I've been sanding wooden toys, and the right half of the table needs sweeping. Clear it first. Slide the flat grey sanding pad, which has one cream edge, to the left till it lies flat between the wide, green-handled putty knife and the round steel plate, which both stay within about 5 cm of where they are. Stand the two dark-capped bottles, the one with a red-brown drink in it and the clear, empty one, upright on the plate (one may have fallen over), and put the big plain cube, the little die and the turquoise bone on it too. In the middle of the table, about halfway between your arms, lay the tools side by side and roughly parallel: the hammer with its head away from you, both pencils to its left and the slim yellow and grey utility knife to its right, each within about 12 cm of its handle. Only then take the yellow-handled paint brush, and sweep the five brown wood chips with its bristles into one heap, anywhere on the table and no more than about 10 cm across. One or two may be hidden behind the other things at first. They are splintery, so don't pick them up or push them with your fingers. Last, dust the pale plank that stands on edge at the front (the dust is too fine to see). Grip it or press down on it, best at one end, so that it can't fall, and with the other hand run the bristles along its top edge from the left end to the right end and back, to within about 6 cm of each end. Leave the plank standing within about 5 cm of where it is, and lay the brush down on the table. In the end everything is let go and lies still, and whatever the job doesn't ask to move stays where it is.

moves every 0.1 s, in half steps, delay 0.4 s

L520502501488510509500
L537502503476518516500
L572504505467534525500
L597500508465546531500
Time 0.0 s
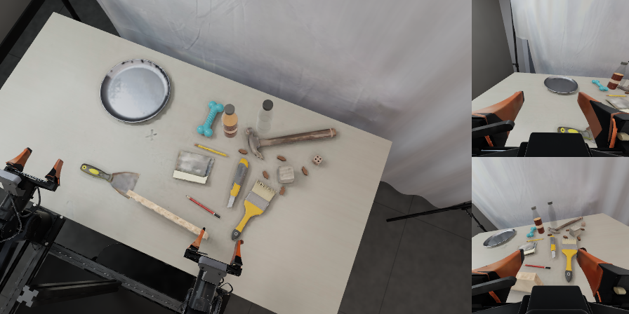C573 R487768271527526593592520467100 L356762330534512593594499466100

L621502509464552535500
L635502511467552536500
L647506510469552537500
L655512509470550539500
L664522504471550541489
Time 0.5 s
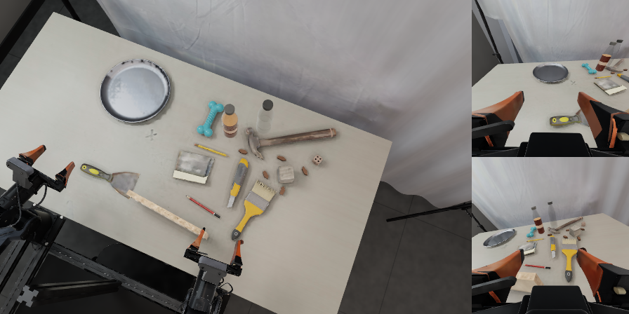C573 R487768271527526593592520467100 L370766331549540577583505444100

L671528499472550545489
L674532496473548542486
L676538495475546542490
L674532496481544535487
L674530496484544532491
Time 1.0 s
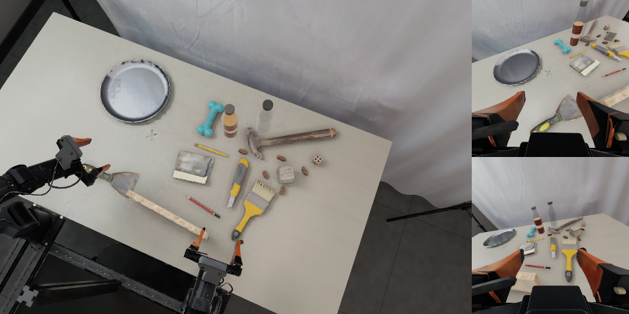C573 R487768271527526593592520467100 L402770334554571544555509417090

L673528494488544524487
L672526492490542519491
L666530486492542514487
L657534481493542509491
L640542474494544507495
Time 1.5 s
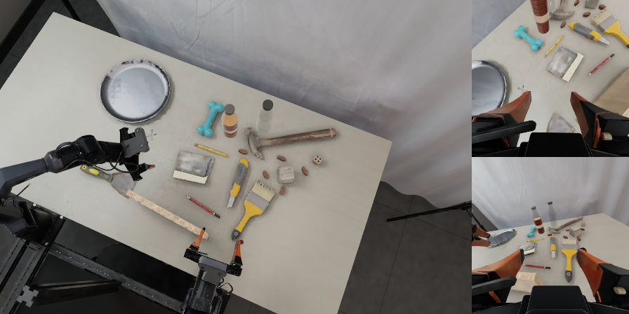C573 R487768271527526593592520467100 L438779335542589518524508403068

L623546468495542504500
L596548466496538501500
L576548463496534501500
L550548468496526501500
L532548473496518501500
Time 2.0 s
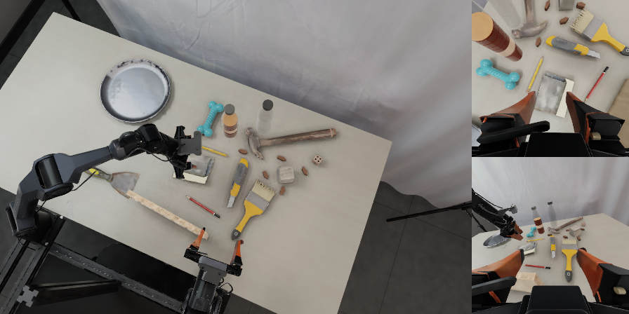C573 R487768271527526593592520467100 L470789334539592502496504400055

L517528478496510501500
L511508485497506499500
L508494486
L508488486
L508488488
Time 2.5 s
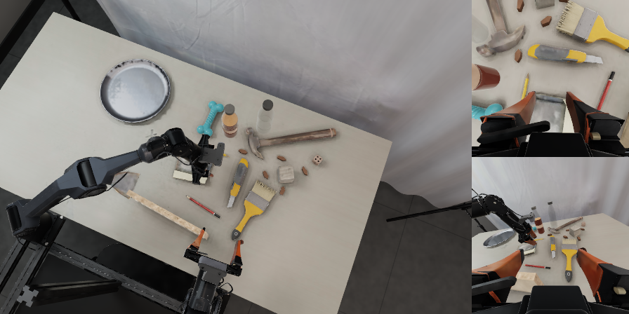C573 R487768271527526593592520467100 L480801330536593495481502402055

L508488488
L508488488
L506488487
L506490487
L506490489
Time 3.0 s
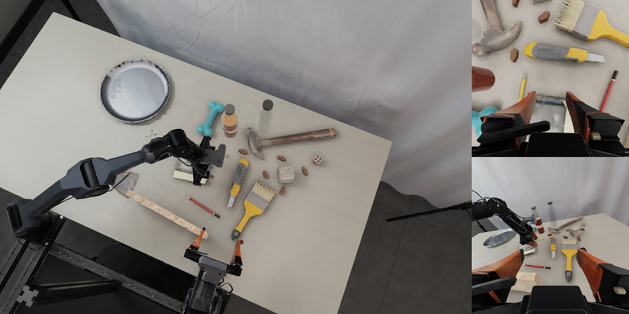C573 R487768271527526593592520467100 L480802330536593494480502402055

L505492490
L505492492
L503494492
L503492490
L503494490
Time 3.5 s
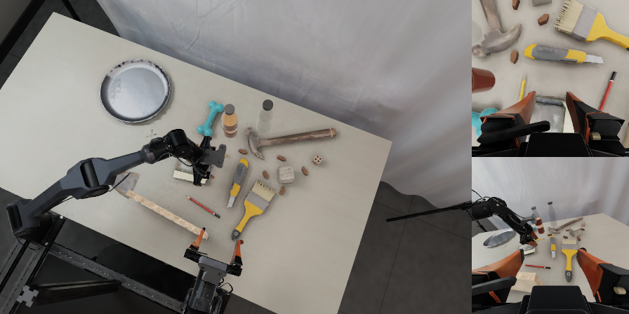C573 R487768271527526593592520467100 L481801329537593494480502402055

L503494492
L503494490
L503494490
L503494490
L503494492
L503494490
L512492481500512496500
L518488469499522492500
L521514471500522494500
L519542476497516499500
L515552484498508501500
L510548488
L500522494
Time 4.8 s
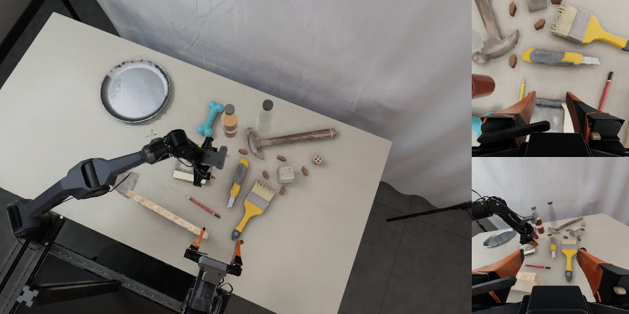C573 R487768271527526593592520467100 L483800327539592491473503404055

L491502499
L482492503
L479486506
L473486513499500498500
L466488517502498499500
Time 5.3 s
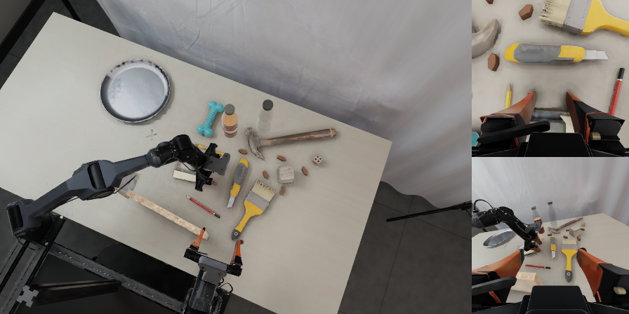C573 R487768271527526593592520467100 L482810325536593489469501405055

L442490527504498505500
L422492532506498511500
L407496536505498513500
L400498540508500514500
L398500541508500514500
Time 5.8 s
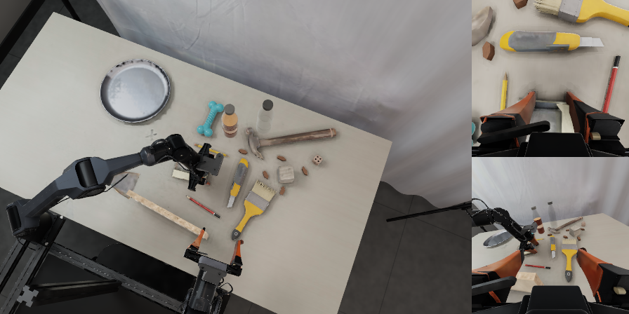C573 R487768271527526593592520467100 L475810326534593489469500405055

L396500542507500512500
L395502540506500511500
L395502538505500509500
L395504538505502507500
L395504538505502507500
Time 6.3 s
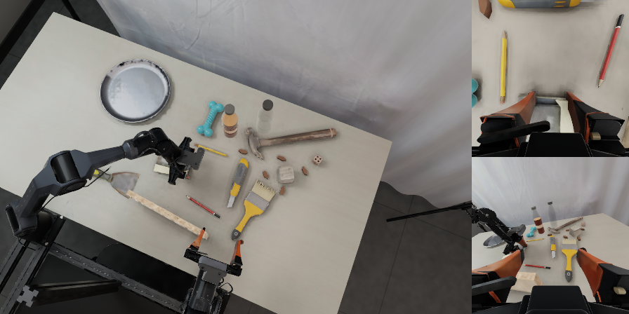C573 R487768271527526593592520467100 L456809332526596491469500405055

L394504536504502505500
L393504534
L397506533501500504500
L404504530
L417504523
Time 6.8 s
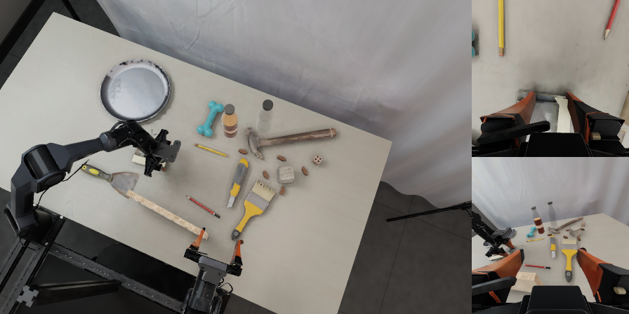C573 R487768271527526593592520467100 L435809339522597493469500405055

L426504520499500503500
L441502514
L450502510
L469502503
L483502500
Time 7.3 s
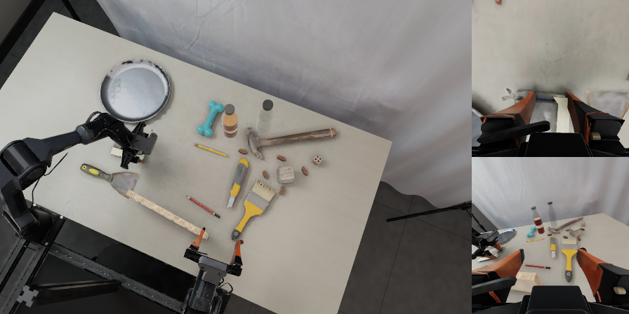C573 R487768271527526593592520467100 L417809345520598494468501405055

L493500498
L495500498
L495500498
L495500498
L495500498
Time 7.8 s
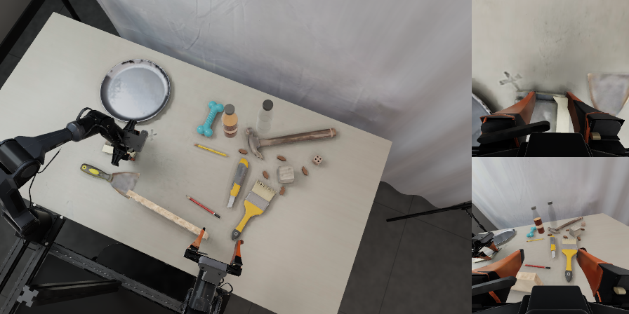C573 R487768271527526593592520467100 L412809347520598494468500405055

L495500498
L495500498
L495500498
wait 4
L516478496502498499500
L530454495
